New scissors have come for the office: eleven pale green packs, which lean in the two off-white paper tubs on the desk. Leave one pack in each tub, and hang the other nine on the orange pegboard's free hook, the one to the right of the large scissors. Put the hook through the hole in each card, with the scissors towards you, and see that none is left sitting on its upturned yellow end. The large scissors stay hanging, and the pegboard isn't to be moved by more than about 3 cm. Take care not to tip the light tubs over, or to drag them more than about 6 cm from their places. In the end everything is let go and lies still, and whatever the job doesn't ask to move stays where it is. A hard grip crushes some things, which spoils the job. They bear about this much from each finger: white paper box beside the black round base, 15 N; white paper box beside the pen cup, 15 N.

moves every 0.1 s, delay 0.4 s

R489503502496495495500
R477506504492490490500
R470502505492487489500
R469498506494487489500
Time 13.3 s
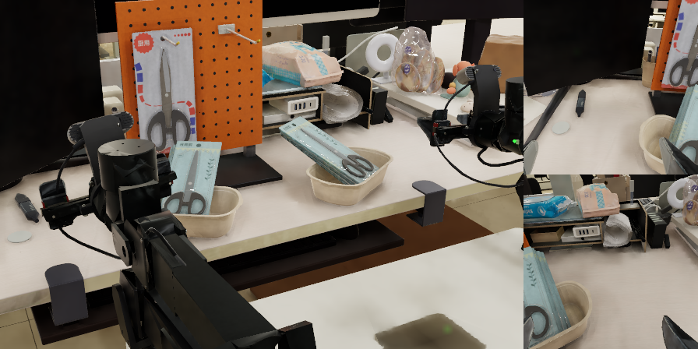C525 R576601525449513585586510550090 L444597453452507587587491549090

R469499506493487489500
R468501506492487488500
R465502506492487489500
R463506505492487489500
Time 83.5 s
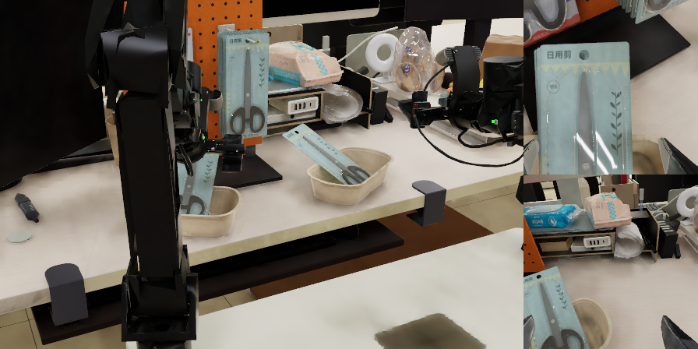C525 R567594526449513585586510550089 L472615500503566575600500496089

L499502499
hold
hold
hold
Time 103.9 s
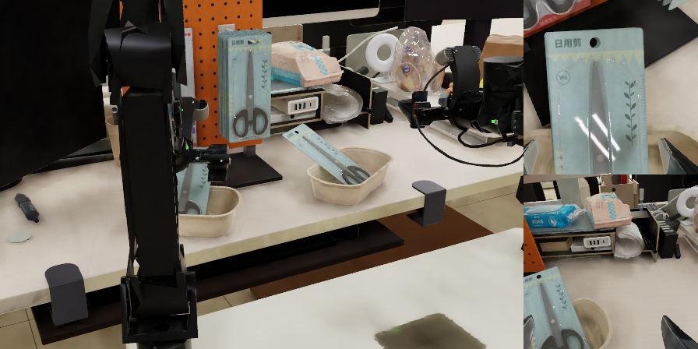C525 R567594526449513585586510550089 L467619499505567574600499494089

L499502499
hold
hold
L500504501
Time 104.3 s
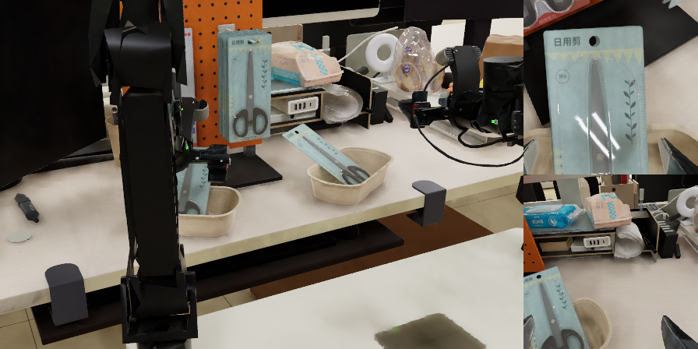C525 R567594526449513585586510550089 L467619499505567574600499493089

L501507502
L501507503501500500500
L500505503
L500504504
L501505504
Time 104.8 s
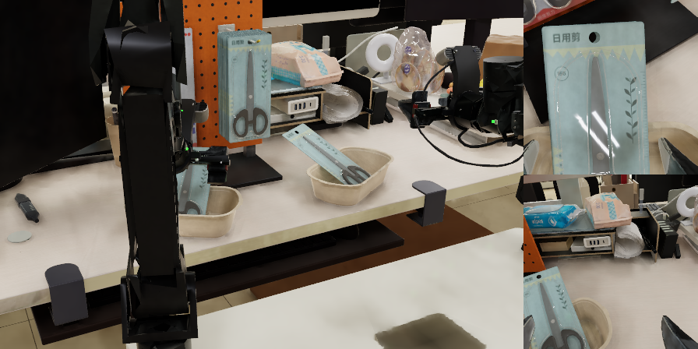C525 R567594526449513585586510550089 L467620499505568573600499493089

L501504503
L500502502
hold
hold
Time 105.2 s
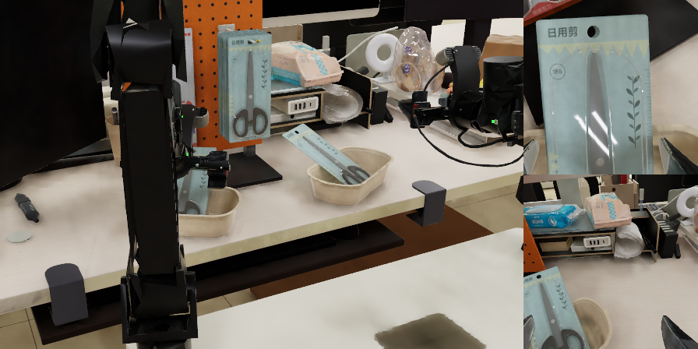C525 R567594526449513585586510550089 L467622500505568573600499493089

hold
hold
L500500501501499500480
L500501500501499500480
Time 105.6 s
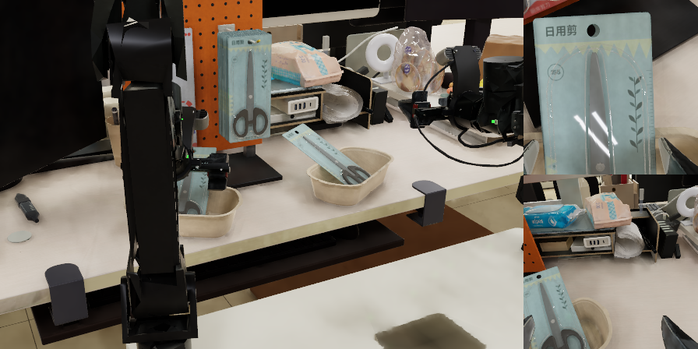C525 R567594526449513585586510550089 L467623501505568574600499493089

L500500500500500500488
L500501500500500500490
L500501500500500500490
L500501500500500500490
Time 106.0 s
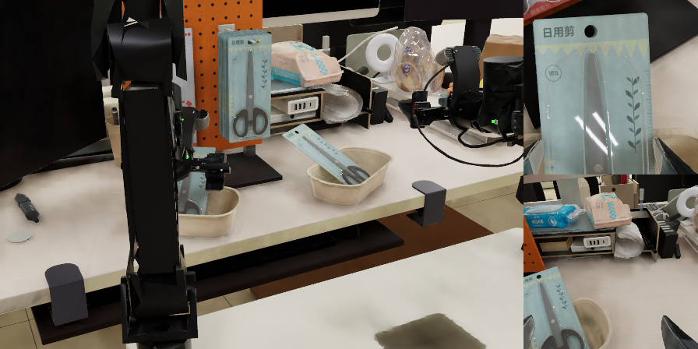C525 R567594526449513585586510550089 L467623501505567574600499493080

L500485500502498501490
L500469501505497501490
L502459501508495501490
L504459501511494501490
L508468497512492501490
L510473495515490501490
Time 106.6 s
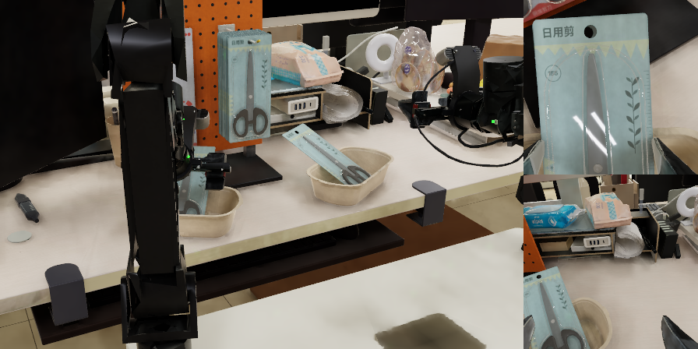C525 R567594526449513585586510550089 L467621500504566575600500495080

L514475495517489502490
L516473496519488502490
L523474500520488502490
L528475503520487501490
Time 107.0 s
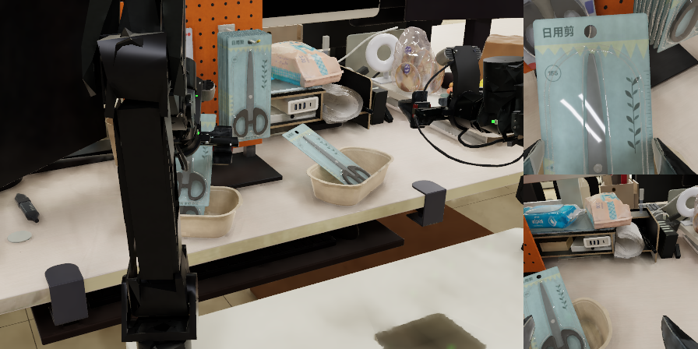C525 R567594526449513585586510550089 L470609500496557582600503502080

L519481504515491500490
L519484505513491500490
L526485506513491500490
L532484506514492500490
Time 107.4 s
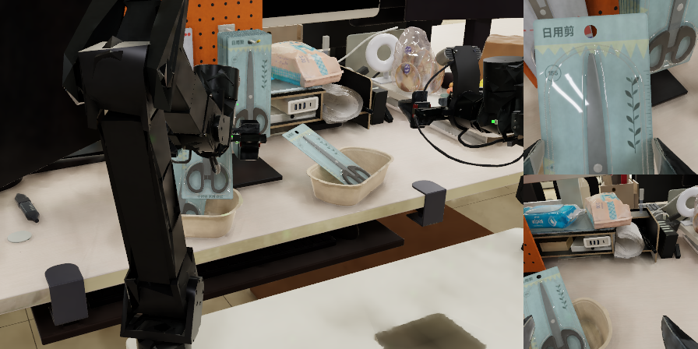C525 R567594526449513585586510550089 L479602498484539591599507515080

L528477509516491500490
L524476510515490500490
L521477509513491500490
L512484505509494500490
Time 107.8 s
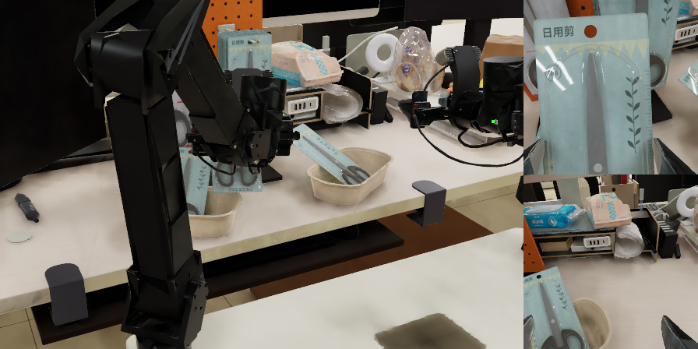C525 R567594526449513585586510550089 L489599500475525593597507525080

L511477510511493501490
L515466517515491502490
L512472512512493501490
L504484503507497500490
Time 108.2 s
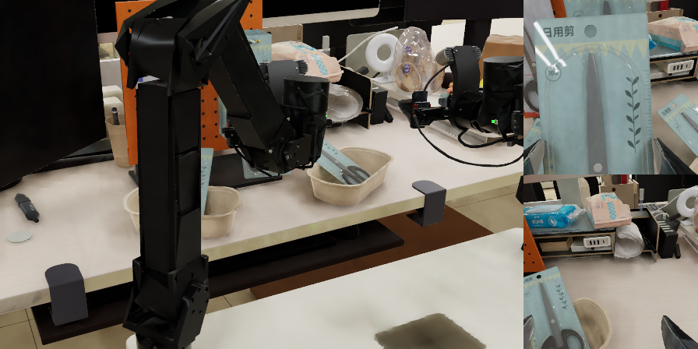C525 R567594526449513585586510550089 L499593504465510593594503534080

L499494499
L499496500
L499498500
L500498500
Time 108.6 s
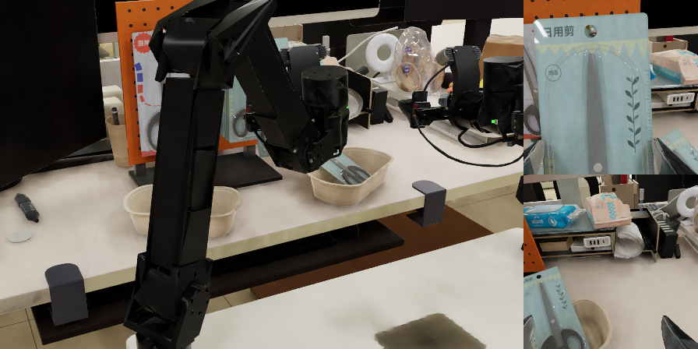C525 R567594526449513585586510550089 L503585508458497591591501542080

L501498500
hold
hold
L497500505
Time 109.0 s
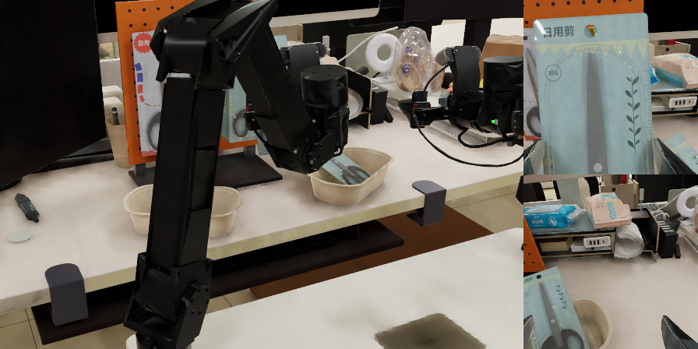C525 R567594526449513585586510550089 L503585508457496590590500543080

L494500510
L494501512
L496502511
L498504510
L498505509
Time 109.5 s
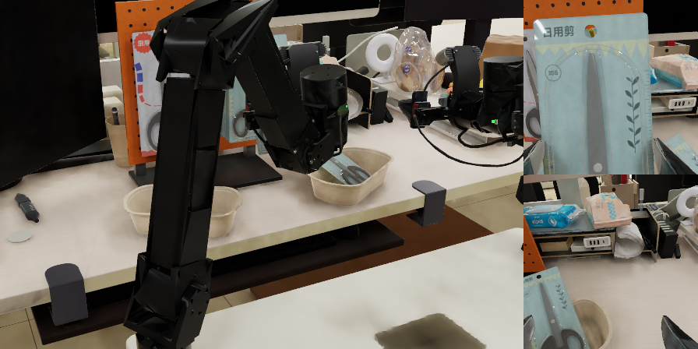C525 R567594526449513585586510550089 L503584509457496590590500543080

L497506510
L496506511
L496503512502500501490
L496502512503500501490
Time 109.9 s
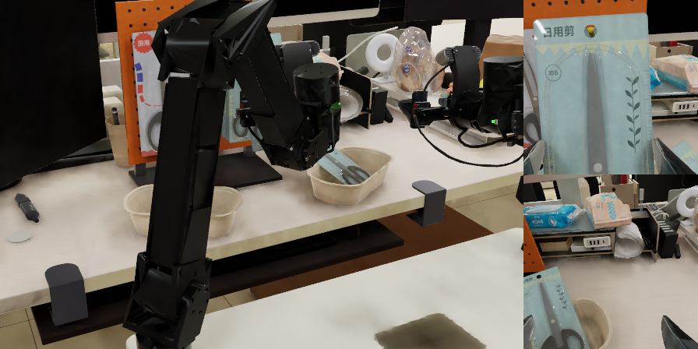C525 R567594526449513585586510550089 L500585513457495590590501543080

L497500510504500501490
L497500508504500502490
L497500508503500502490
L497500508503500502490
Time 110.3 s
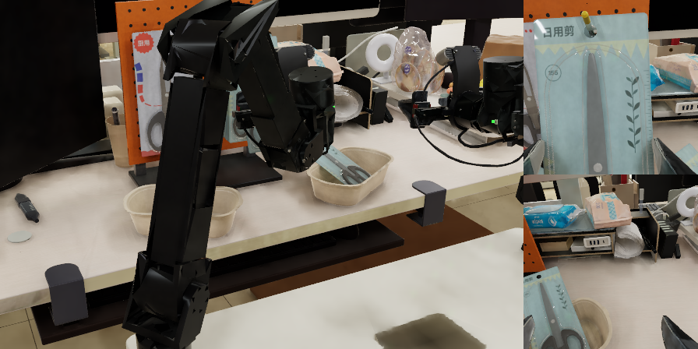C525 R567594526449513585586510550089 L499587517457494590590500543080

L497501508503500501490
L499500505
L500500503
hold
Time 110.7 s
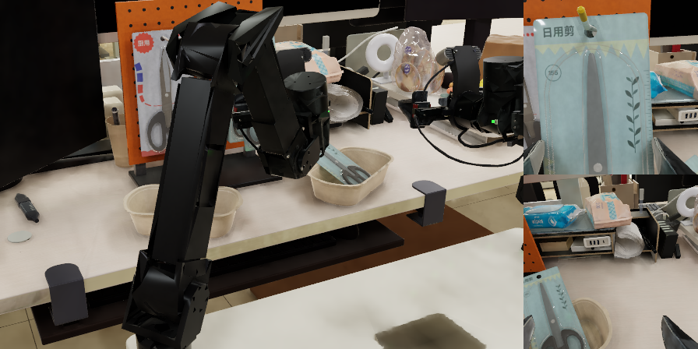C525 R567594526449513585586510550089 L497587520457490590590500543080

hold
hold
L500500500500501501514
L501500499500501501510
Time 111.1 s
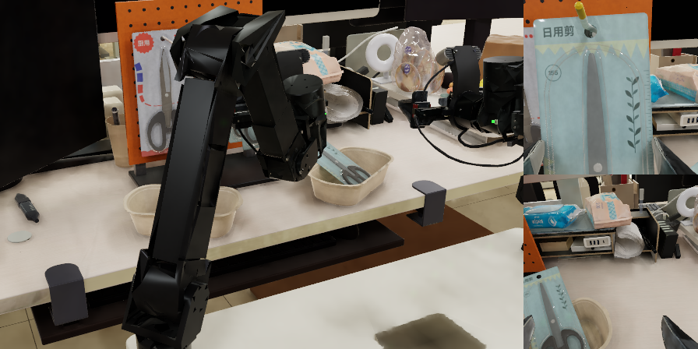C525 R567594526449513585586510550089 L497587521457487589590500543080

L502500487500500500508
L504501475
L501499465498499498500
L497497465497499498500
L494499471497499498500
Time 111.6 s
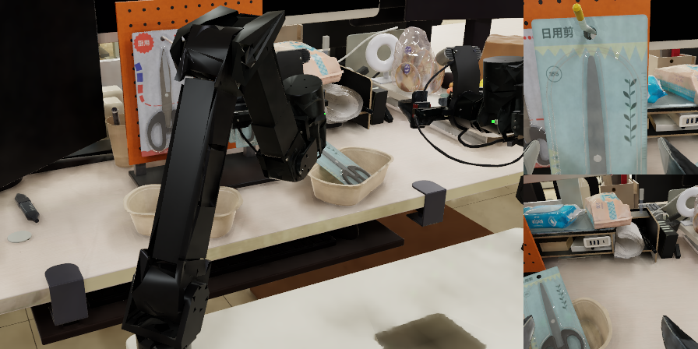C525 R567594526449513585586510550089 L497588521458487590590501543088

L495503476496499498500
L495503480496499498500
L495502483497499499500
L496503486
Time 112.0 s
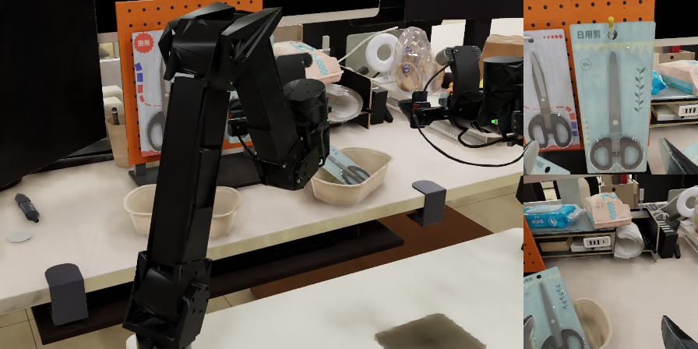C525 R567594526449513585586510550089 L497587509458489590590501543089

L497503488498499499500
L497501489
L497501490498499499500
L497503491
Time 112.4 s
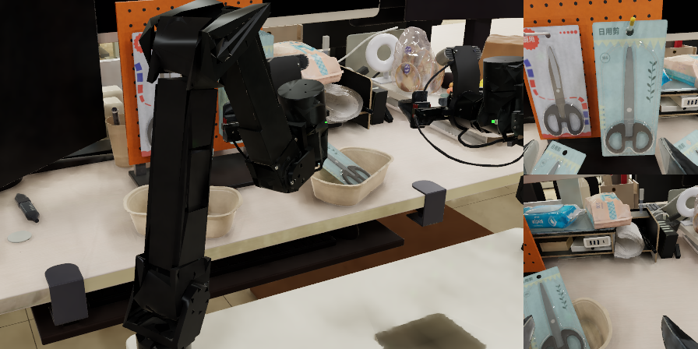C525 R567594526449513585586510550089 L496587502457493590590501543089

L497503491497499500500
L497503492
L498502495
L499503498
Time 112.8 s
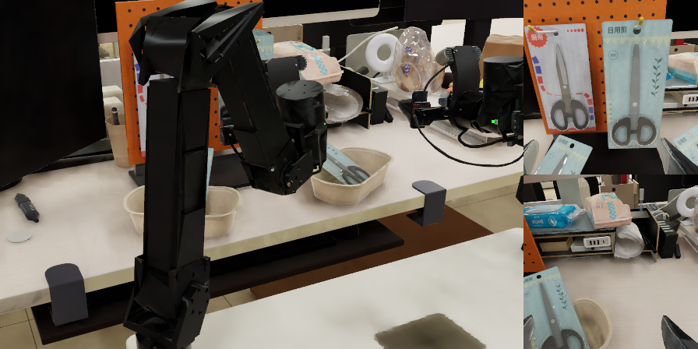C525 R567594526449513585586510550089 L495586499457494590590500543089

L500503498
L499502498
L499502498
L499502499
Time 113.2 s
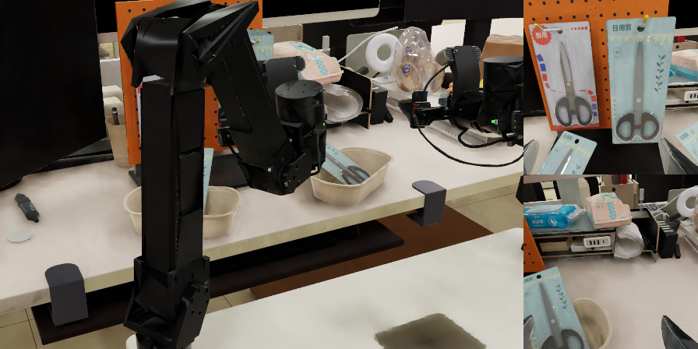C525 R567594526449513585586510550089 L495587497457495590590501543089

hold
hold
hold
hold
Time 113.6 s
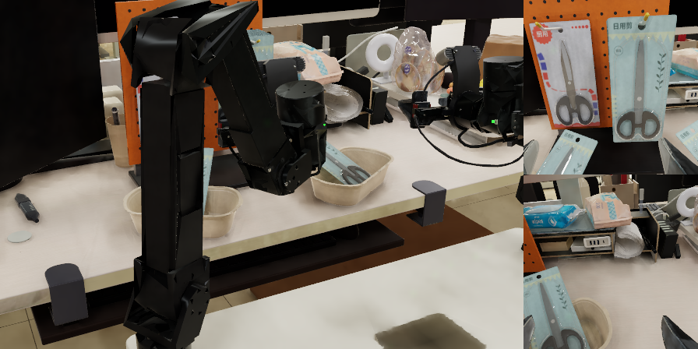C525 R567594526449513585586510550089 L495587497456496590590501544089

hold
hold
hold
hold
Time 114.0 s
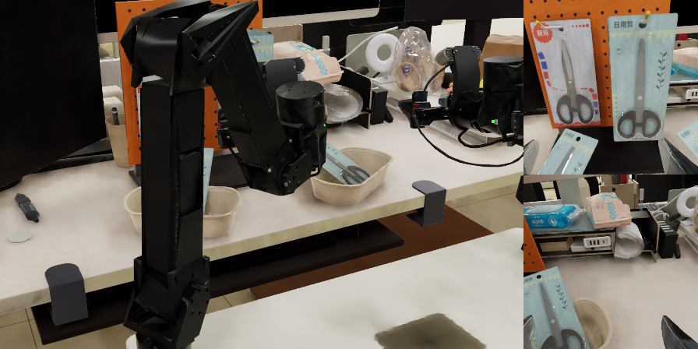C525 R567594526449513585586510550089 L495587496456496590590501544089

hold
hold
hold
hold
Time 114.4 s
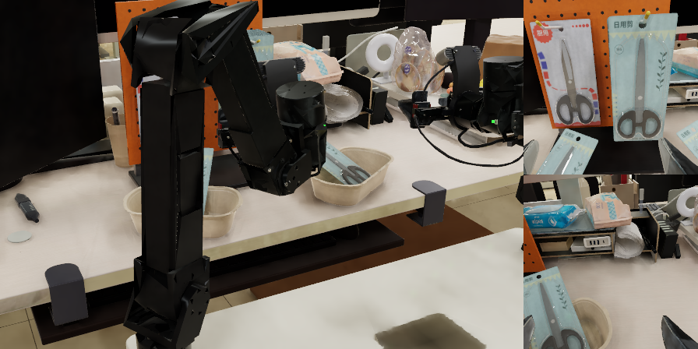C525 R567594526449513585586510550089 L495587496456496590590501544089

hold
hold
hold
hold
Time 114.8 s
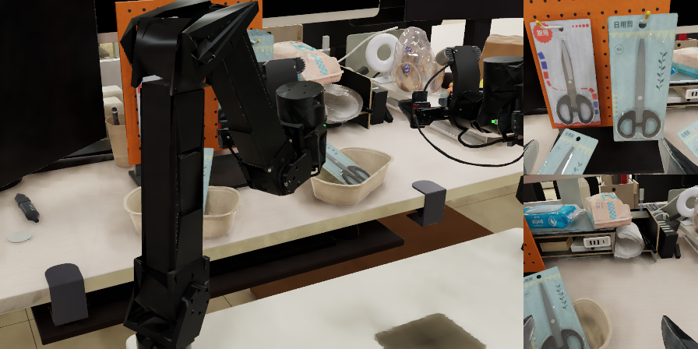C525 R567594526449513585586510550089 L495587496456496590590501544089

done
